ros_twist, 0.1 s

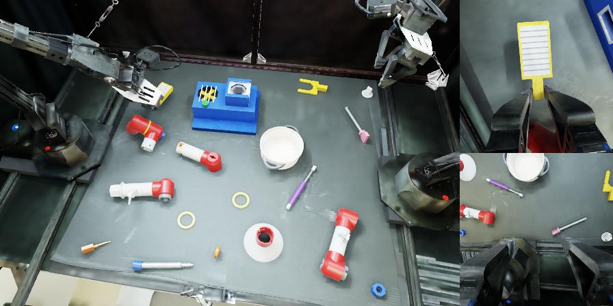R 142 -298 276, -14 33 -93, 99 -4 -17, 63. L 172 286 49, 38 -12 -92, -34 -94 -2, 13. Camera -426 -59 777, 53 9 -84, 15 -99 -2

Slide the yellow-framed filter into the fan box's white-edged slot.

right_twist: {linear: {x: 0.000, y: 0.000, z: 0.000}, angular: {x: 0.00, y: 0.00, z: 0.00}}
right_gripper: {position: 0.063}
left_twist: {linear: {x: 0.022, y: -0.002, z: -0.009}, angular: {x: -0.02, y: 0.01, z: -0.83}}
left_gripper: {position: 0.000}
